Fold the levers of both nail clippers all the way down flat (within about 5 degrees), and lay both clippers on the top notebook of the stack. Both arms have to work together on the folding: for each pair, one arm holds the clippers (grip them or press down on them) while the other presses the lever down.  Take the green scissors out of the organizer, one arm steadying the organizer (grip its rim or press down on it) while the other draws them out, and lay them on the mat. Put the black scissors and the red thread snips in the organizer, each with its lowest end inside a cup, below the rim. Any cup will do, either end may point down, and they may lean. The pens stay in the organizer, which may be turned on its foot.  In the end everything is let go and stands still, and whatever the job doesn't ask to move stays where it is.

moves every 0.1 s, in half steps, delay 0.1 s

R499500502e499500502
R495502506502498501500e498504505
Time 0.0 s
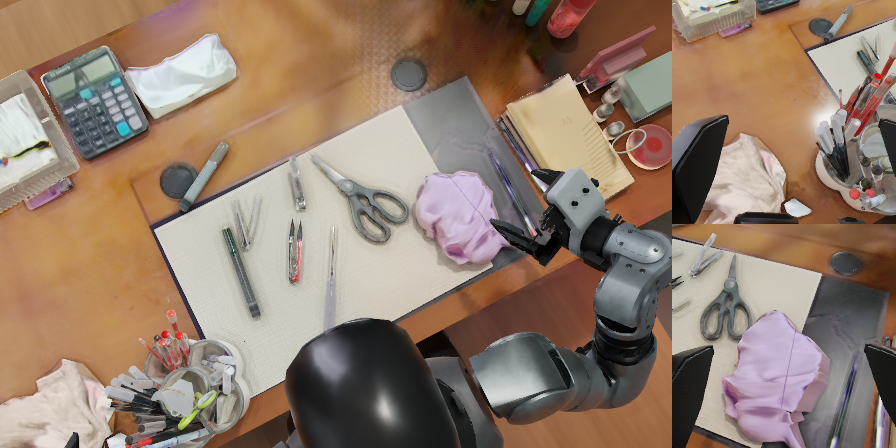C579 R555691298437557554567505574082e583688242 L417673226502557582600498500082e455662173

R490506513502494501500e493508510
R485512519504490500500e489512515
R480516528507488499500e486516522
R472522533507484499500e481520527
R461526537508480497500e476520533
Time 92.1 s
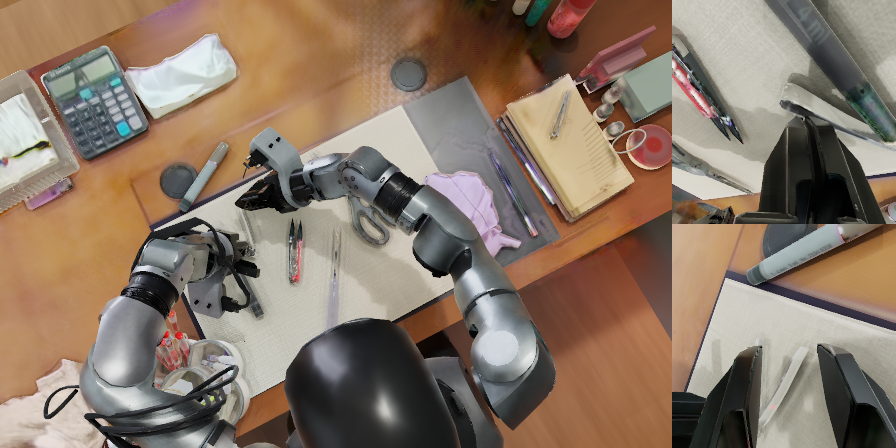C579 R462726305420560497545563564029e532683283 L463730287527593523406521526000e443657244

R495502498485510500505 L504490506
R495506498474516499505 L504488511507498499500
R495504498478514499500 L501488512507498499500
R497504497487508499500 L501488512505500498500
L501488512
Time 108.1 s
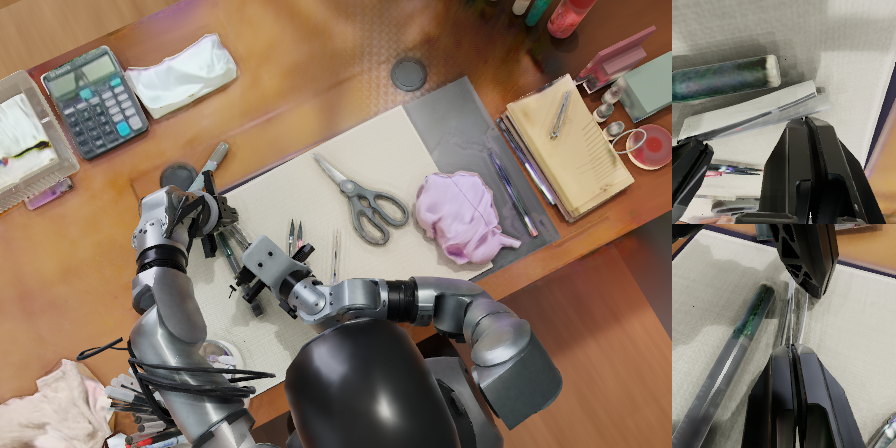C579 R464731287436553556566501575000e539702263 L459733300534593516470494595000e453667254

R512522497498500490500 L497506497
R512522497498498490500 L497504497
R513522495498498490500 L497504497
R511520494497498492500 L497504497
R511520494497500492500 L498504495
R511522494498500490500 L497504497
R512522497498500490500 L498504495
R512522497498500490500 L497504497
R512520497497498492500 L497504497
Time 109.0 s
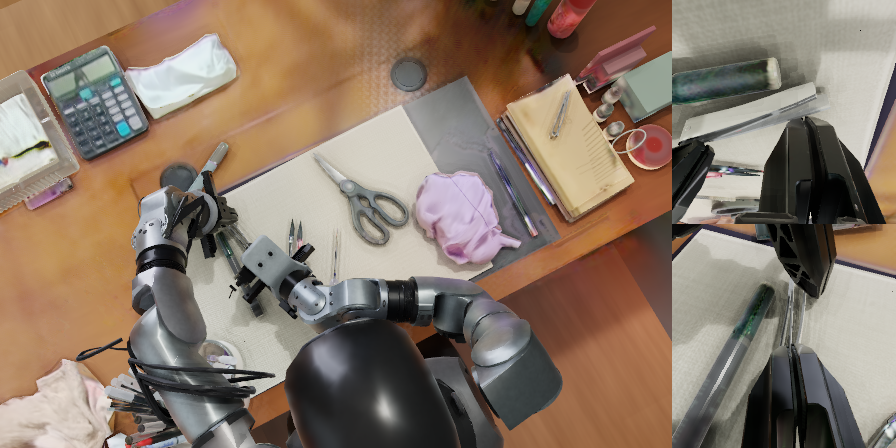C579 R464731287436553556566501575000e539702263 L459733300534593516470494595000e453667254

R512522497498498490500 L494504493
R511522494497498492500 L491504491
R513522495498500490500 L490504489
R513520495497500492500 L501500494
R512522497498500490500 L503500497
R512522497498500490500 L505500498
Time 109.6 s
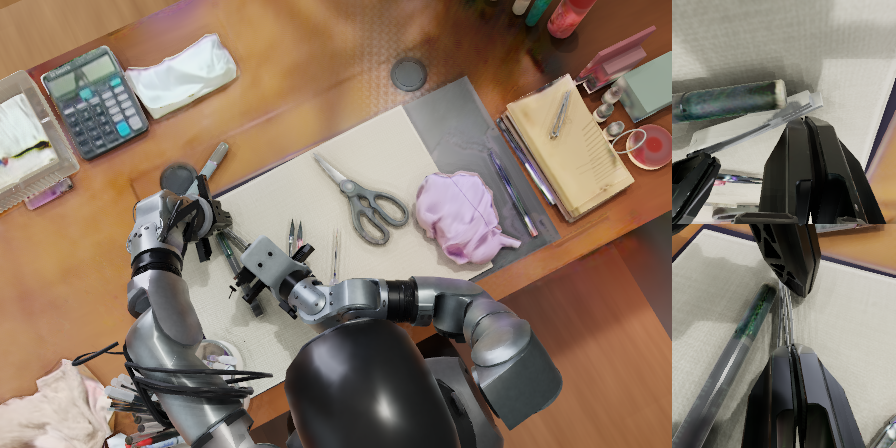C579 R464731287436553555566501575000e539702263 L457734299532593516469494595000e452667253

R512522497498500490500 L504498500
R512520497498500490500 L506498501
R512520497498500490500 L506498501
R514522498498500490500 L506498501
R514522498498500490500 L506498501
R513522495498500490500 L504498500
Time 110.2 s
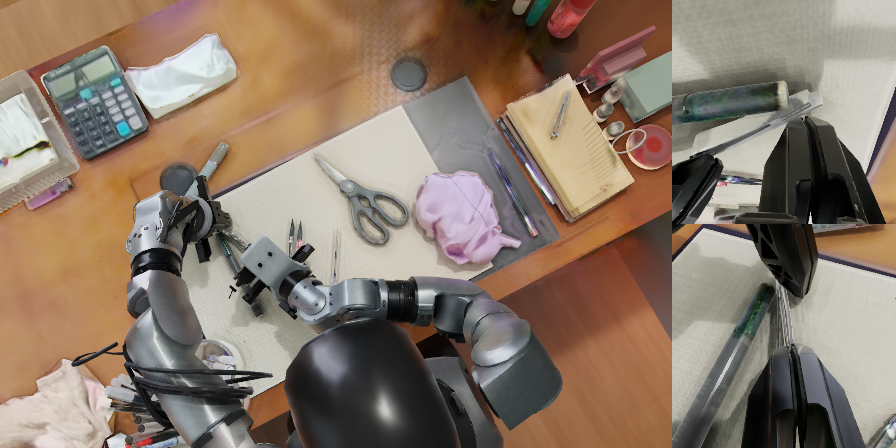C579 R464731287436554555566501575000e539702263 L457734298533593516470495595000e452667253

R513522495497500492500 L504498502
R512522497497500492500
R512520497497500492500
R512522497498500490500
R511520494498498490500
R513522495498498490500 L498488505
R513522495498498490500 L495476506
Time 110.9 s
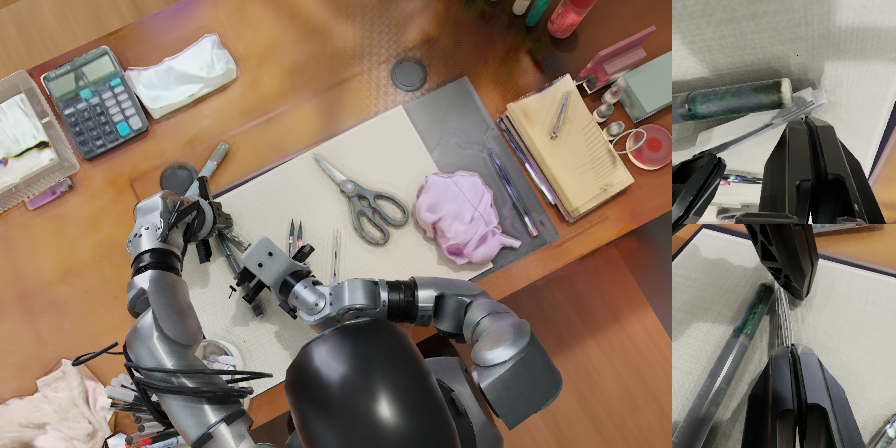C579 R464731287436553555566501575000e539702263 L457734298533593515470495595000e452666253

R511522496498500490500 L493466510
R512522497498500490500 L494462513
R512522497498500490500 L498472510
R512520497497498492500 L492472507
R512520497497500492500 L487470505
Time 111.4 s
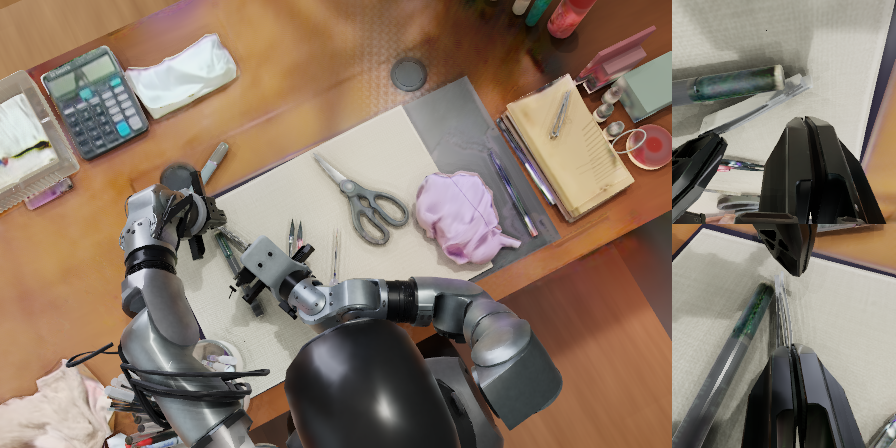C579 R464731287436554555566501575000e539702263 L455729298532594514470496595000e452664253

R511520494497498492500 L482466505
R512522497498500490500 L482464505505500498500
R511522494498500490500 L480462506505498498500
R512522497498500490500 L484468506
R512520497497500492500 L485472504505498498514
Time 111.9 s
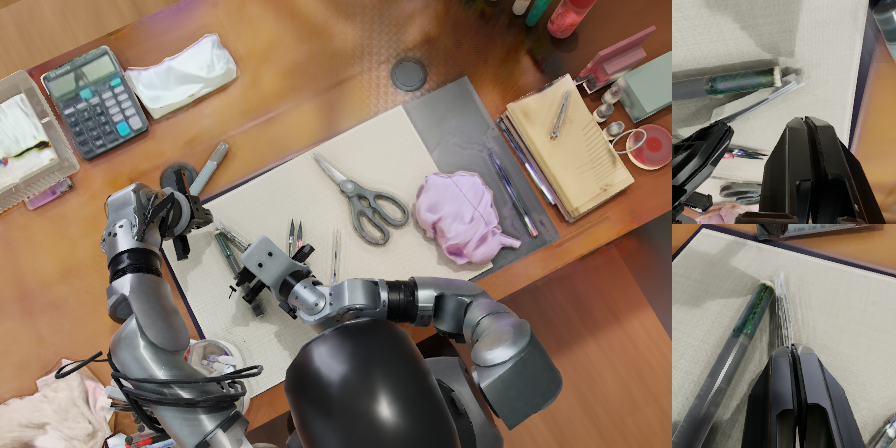C579 R464731287436554555566501575000e539702263 L451724297532594513469497595000e450661251

R512520497497498492500 L481470502505494498509
R512520497497498492500 L478468499505492498505
R511520494498500490500 L482472496502492496500
R513522495498500490500 L480472495502492496500
R512522497498500490500 L487478500503494497500
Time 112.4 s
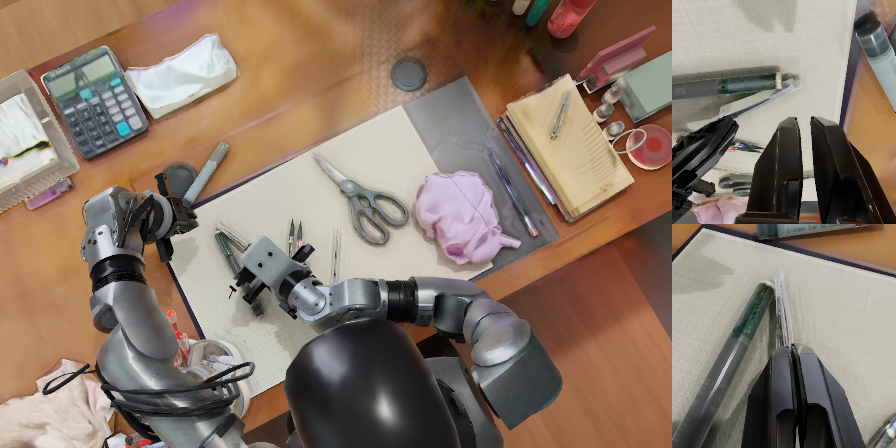C579 R464731287436554555566501575000e539702263 L446720295532593515464498593006e447658249

R510510498499498493500 L487476500503490497515
R505498498500500496500 L491476496502486495515
R503488499 L488474492502482492509
R498478504499500502500 L488476492501482494500
R496480505 L495482498502488496500
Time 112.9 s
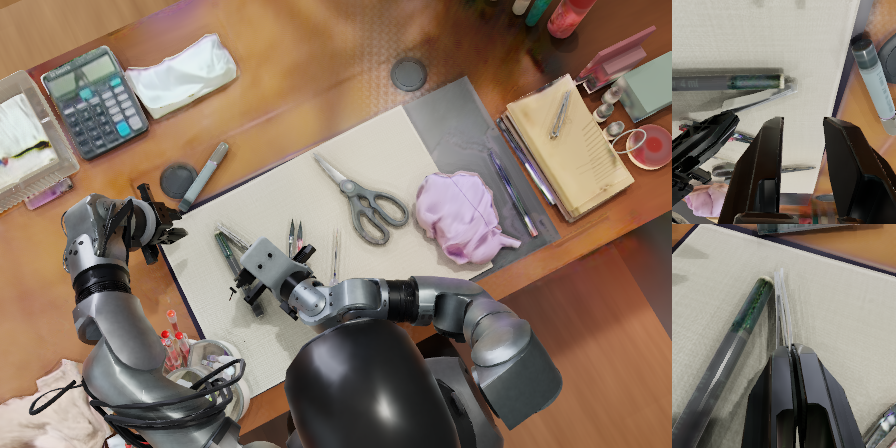C579 R465731286437555555565499576000e539702263 L442716293533593517457499590020e445656247

R491482509493500501514 L494480495502484495516
R486486511486500498509 L493478492502478492516
R483488512481498494506 L487474490500472491510
R490492508486498496500 L495482496501482494500
R490492508484498497505 L494482495501480494516
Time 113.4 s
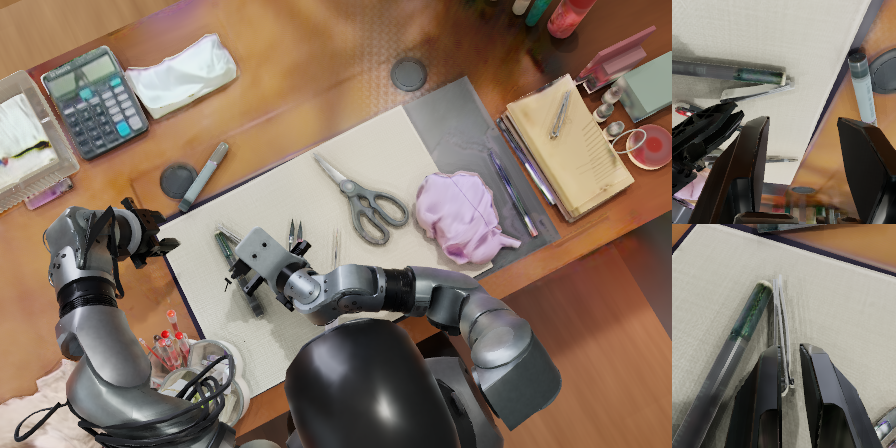C579 R464730287439561550564501577009e537700266 L439713290534592520444502583036e443652243

R488492508482498496505 L493478492501478494515
R483490512478498494500 L488472488502472492509
R486492507484498497500 L496482494501482494500
R488492508484498497508 L496482494501482494516
R486490507482498496508 L493480492499478493515
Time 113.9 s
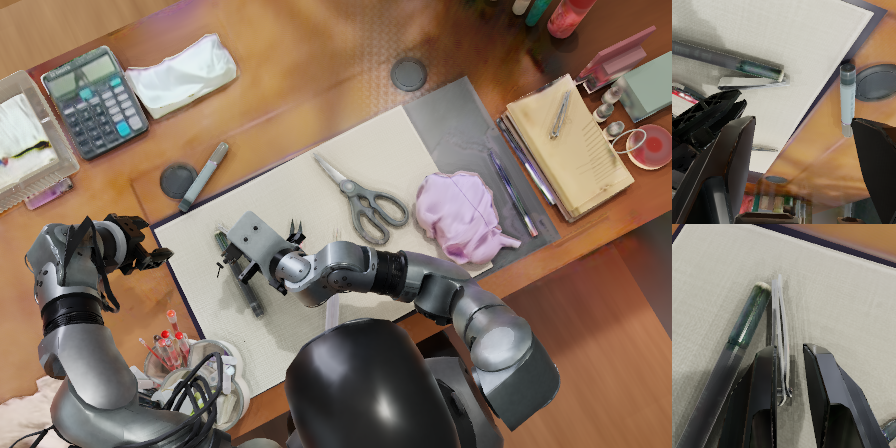C579 R463731289442571540563507577015e533697269 L436709287533591525430506571055e441648238

R482488510478496494505 L490472489500474491509e489490471
R486490507484498497500 L493484492501480494500e490498478
R491492505491500500500 L495480496501480494515
R491490500 L495480496499478493515
R488486501 L495476496502478492509
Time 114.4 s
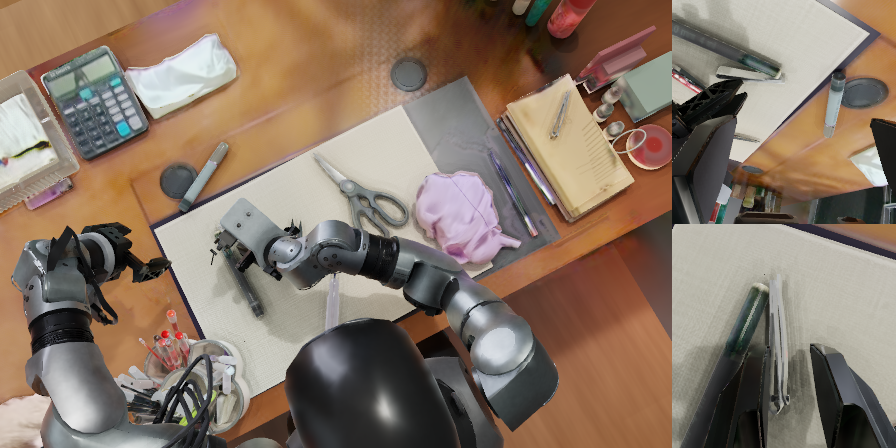C579 R462731290446578532562512577021e529694272 L433705283533590529419511557076e440646233

R488486501 L498478495502472486500
R490486502 L496480494502468481500
R492490503 L496480494502462477500
R495492502 L497480497502462477500
R495494502 L498480499504462477500e490508473
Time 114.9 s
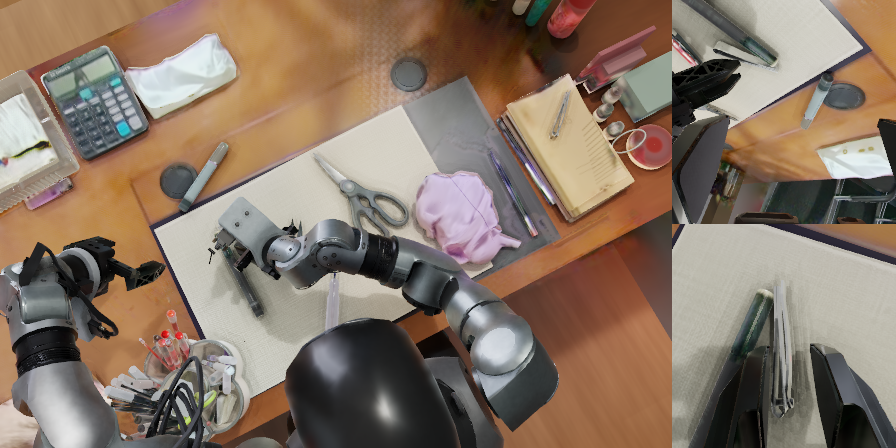C579 R461730290445577531562513577021e529694272 L431702280535587536409522535080e439645229

L499480497505462476500e490512473
L504478502505464476500
L504478502505464476500
L504480502503464475500
L502478501505464476500
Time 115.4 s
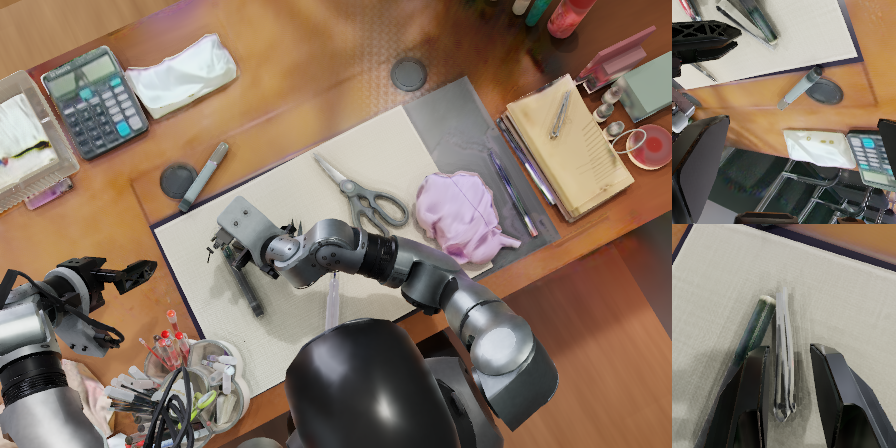C579 R461729290444577532562514577021e529694272 L429700278536582545407536510080e437646224

L500480500503462475500
L502478501505464474500
L502478501505464474500
L500478500505464476500
L500476500505464476500
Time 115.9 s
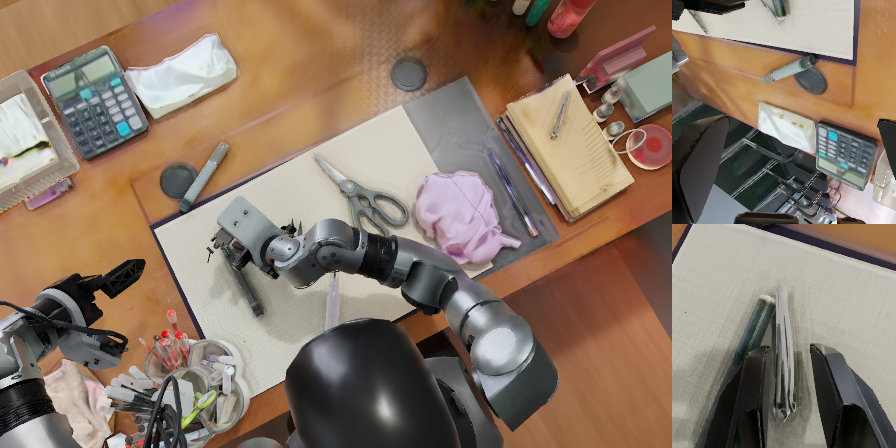C579 R461729290444577531562514577021e529694272 L427697275534575557418553480080e436647218

L502476501505464476500
L502476501505464476500
L504478502505464474500
L504478502504464473500
L503480499504464473500
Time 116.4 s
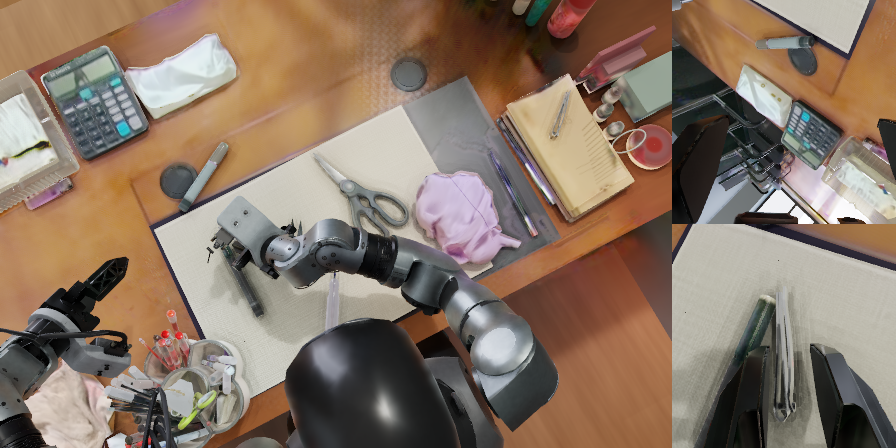C579 R461729290444577531562514577021e529694272 L425695272528570566434564460080e436648211

L503480499504464473500
L503480499504464473500
L502480501503464475500
L502480501503464475500
L503480499503464475500
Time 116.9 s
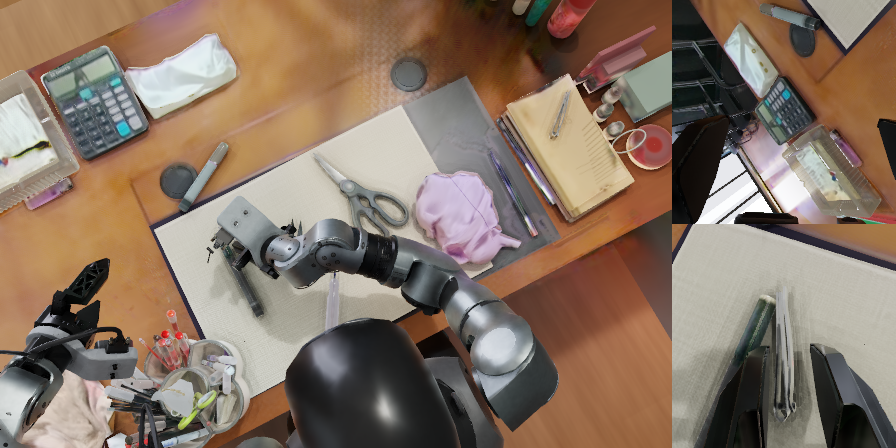C579 R461729290444577531562514577021e529694272 L424692270519565573461574444080e437651203

L501478498503464475500
L501478498503464475500
L499474502505466476500
L500474500505464476500e516496474
L498474499505464476500e515492476
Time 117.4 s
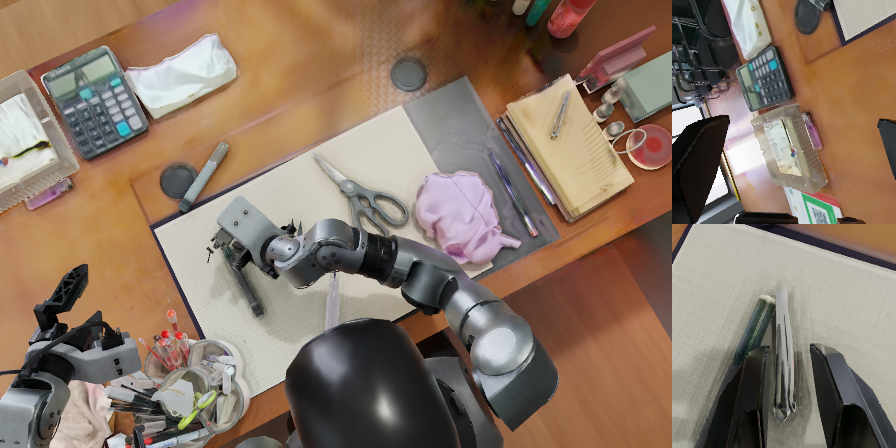C579 R461729290444577531562514577021e529694272 L421691267506563577497578437080e441655193

L499466502505466476500
L498454510506468477500
L498470499498470471500
L500476496494474469500
L499478493492478465500
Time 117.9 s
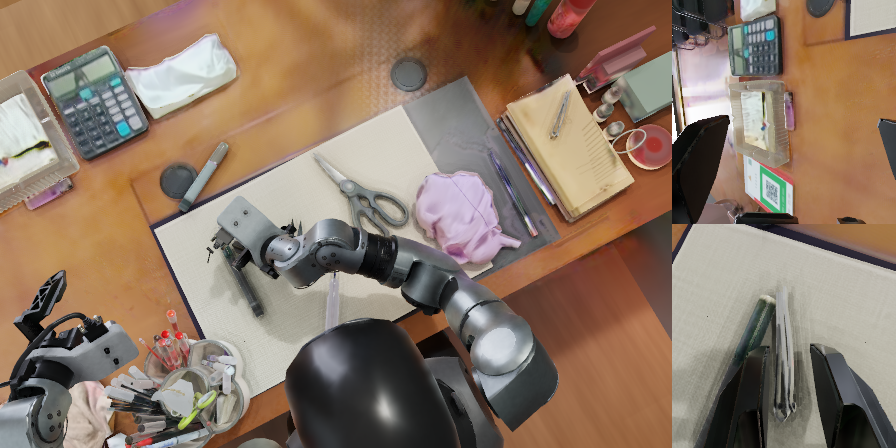C579 R461729290444577531562514577021e529694272 L419688265497564577529574439080e443655189

L497478492491480463500
L497478492490480460500
L494478493490478460500
L497478492490480460500
L497478492491482463500
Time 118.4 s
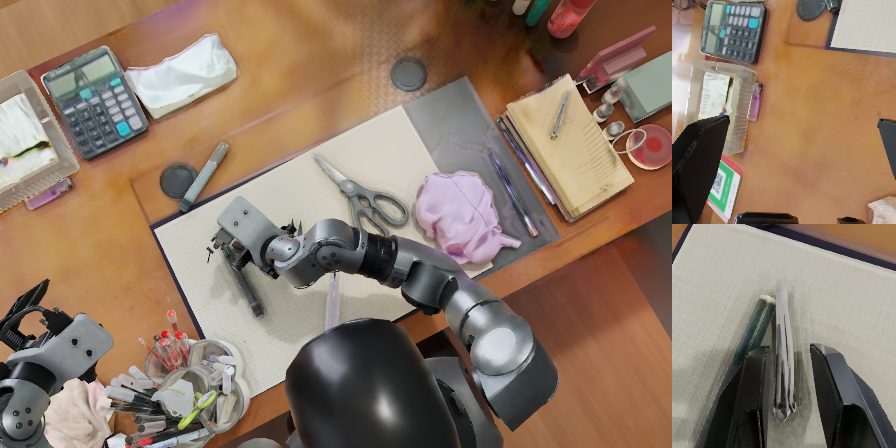C579 R461729290444577531562514577021e529694272 L418685262504571570557556440080e443654190

L499482497496488476500
L501482498495488478500
L501482498496488476500
L501482498494488475500
L501482498496490476500
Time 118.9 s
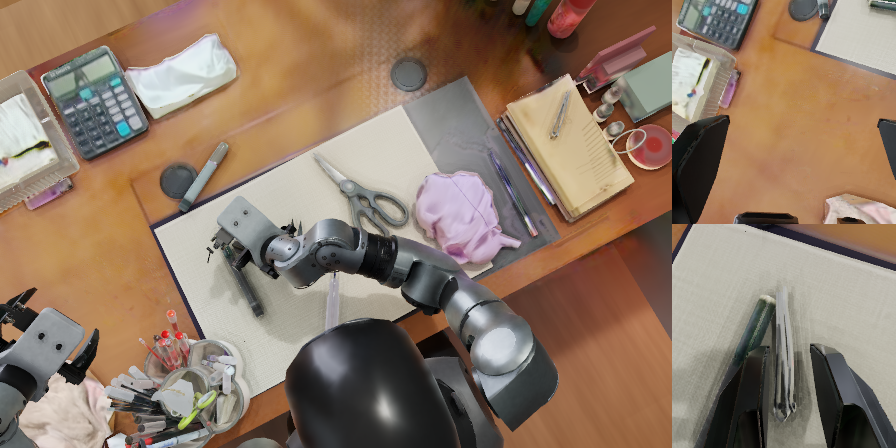C579 R461729290444577531562514577021e529694272 L417684260510574566574539445080e441653192

L503482499495492478500
L503482499497492479500
L503484499498492481500
L503484499499492484500
L504484502497494483500
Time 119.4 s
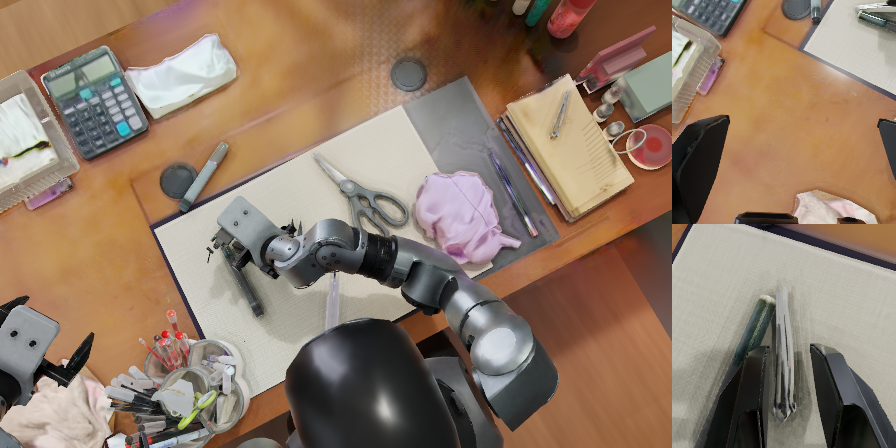C579 R461729290444577531562514577021e529694272 L416683258516576563584524451080e440652195

L504484502498494481500
L502484501498492481500
L504484502500494485500
L505484502500496487500
L505484502499496484500
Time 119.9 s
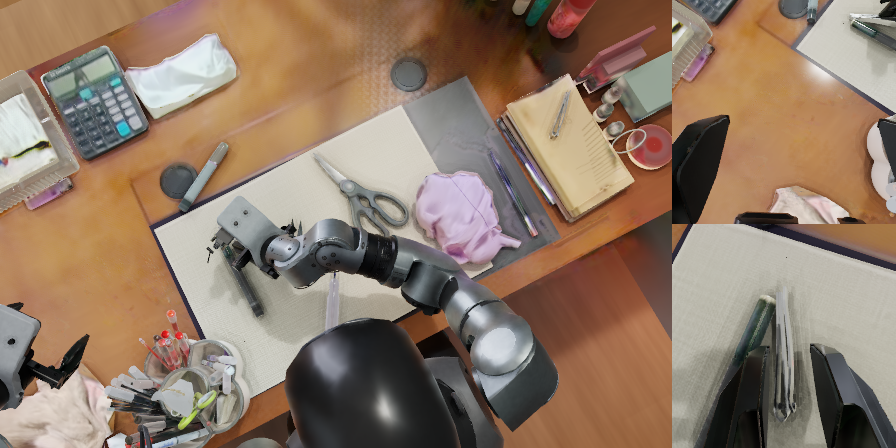C579 R461729290444577531562514577021e529694272 L415682257520576562589512457080e439651197

L504484502497494483500
L504484502498492481500
L504484502500494485500
L505486504502498492500
L506488505
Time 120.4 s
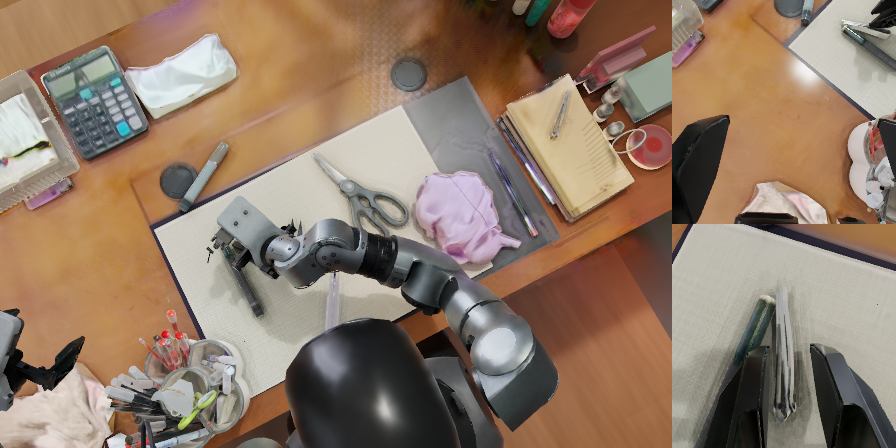C579 R461729290444577531562514577021e529694272 L414681256524576560593500463080e439651199

L507488508
L507490508
L507490508
L506492505
L505496502
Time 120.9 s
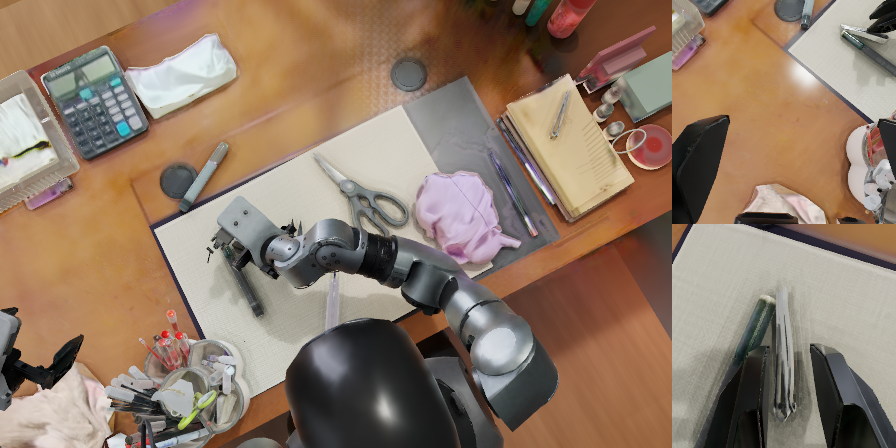C579 R461729290444577531562514577021e529694272 L414680256525575561593500463080e439651199

L504498502
hold
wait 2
R502500492510498511500
R501500483520496524500
R499508482517496521500
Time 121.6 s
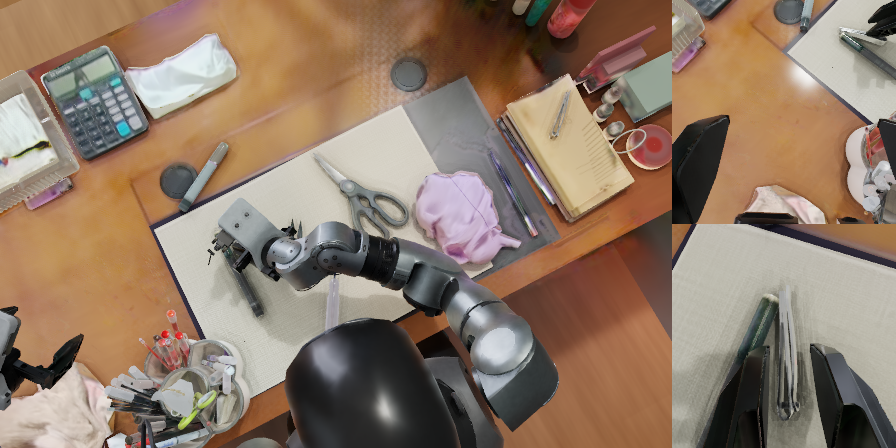C579 R461730289441574533561514578021e530695271 L414679256525575561593500462080e439651199

R496516494512498512500
R496526498505498504500
R503536499
R503528499
R504516500501500498479
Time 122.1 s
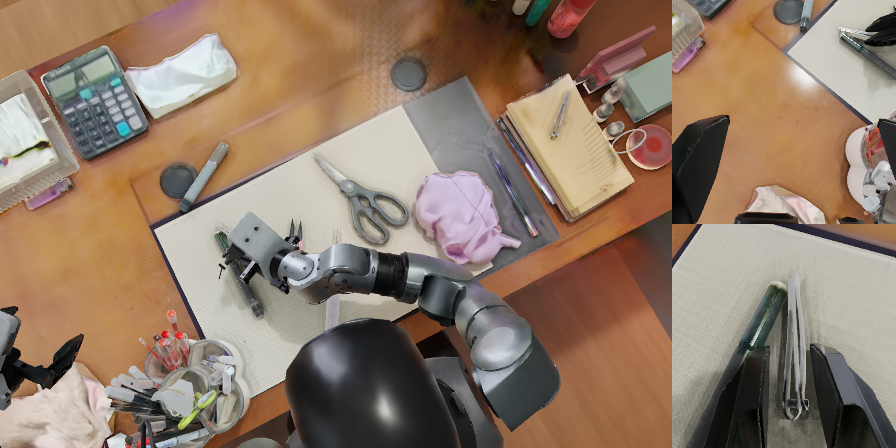C579 R460733288435567536559514580021e534698269 L414679257525575561593500462080e439651199

R503508499498500499479
R503506497498500499489
R503506497498500499490
R505506498499500497490
R507494499
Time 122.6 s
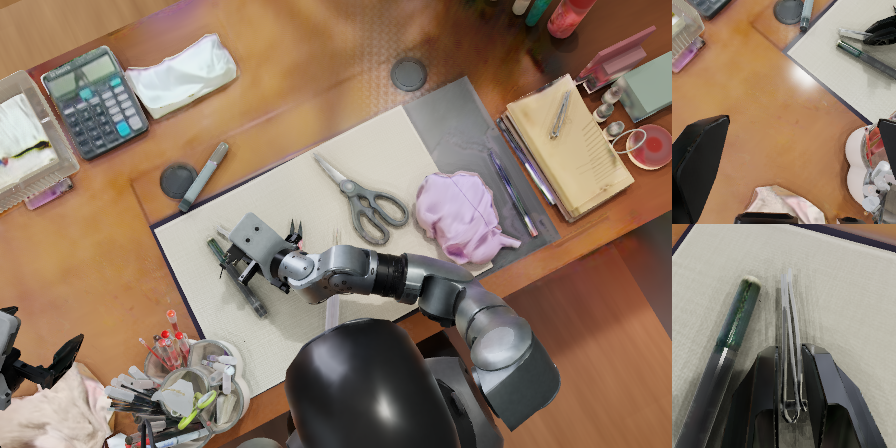C579 R460734288435567536559514579011e534698268 L414679257525575561593500462080e439651199

R512484499
R511472501
R510464502
R508462502
R507460503
